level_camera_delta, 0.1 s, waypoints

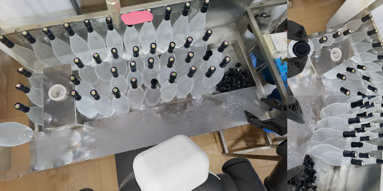R 463 745 188, -44 59 67, 84 0 54, 92. L -482 542 53, 3 85 52, 97 10 -23, 31. Camera 944, 0 96 29, 100 0 0

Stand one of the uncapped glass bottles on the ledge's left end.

L498580462498490493469
